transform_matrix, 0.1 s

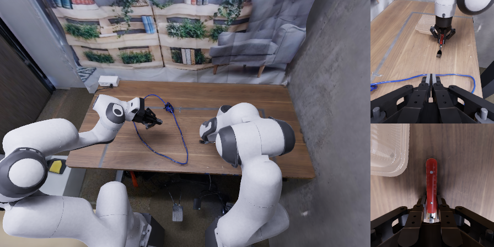R 495 -202 22, 0 0 -100, -100 -1 0, 15. L 488 148 236, 13 -76 -64, -99 -17 0, 1. Camera -92 -20 1096, 55 2 -83, 4 -100 -1
right matrix: 0.007 -1.000 -0.004 0.495 -1.000 -0.007 0.003 -0.202 -0.003 0.004 -1.000 0.022; gripper: 0.015
left matrix: 0.110 -0.985 0.131 0.488 -0.631 -0.172 -0.757 0.148 0.768 0.001 -0.640 0.236; gripper: 0.001

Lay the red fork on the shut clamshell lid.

right matrix: 0.011 -1.000 -0.004 0.495 -1.000 -0.011 0.002 -0.203 -0.002 0.004 -1.000 0.057; gripper: 0.000
left matrix: 0.109 -0.985 0.131 0.488 -0.632 -0.171 -0.756 0.149 0.767 0.000 -0.641 0.235; gripper: 0.000
